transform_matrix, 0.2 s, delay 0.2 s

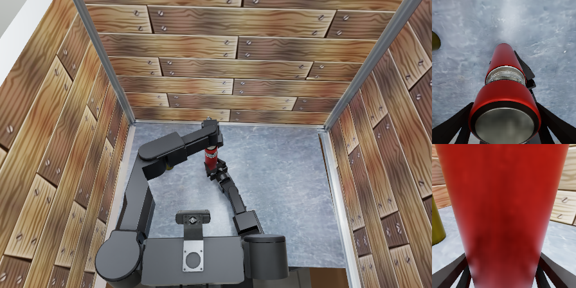R 538 -55 89, 88 47 -1, 47 -88 0, 66. L 533 -54 251, -1 0 -100, 5 -100 0, 67. Camera -93 -45 1311, 52 -3 -86, -3 -100 1
right matrix: 0.008 0.473 0.881 0.538 0.005 -0.881 0.473 -0.055 1.000 0.001 -0.009 0.089; gripper: 0.066
left matrix: 0.999 0.053 -0.009 0.533 0.053 -0.999 -0.004 -0.054 -0.009 0.004 -1.000 0.251; gripper: 0.067

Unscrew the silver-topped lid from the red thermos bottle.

right matrix: 0.010 0.473 0.881 0.552 0.004 -0.881 0.473 -0.080 1.000 -0.001 -0.011 0.104; gripper: 0.024
left matrix: 0.990 -0.012 0.140 0.530 0.005 -0.993 -0.119 -0.059 0.140 0.119 -0.983 0.283; gripper: 0.026
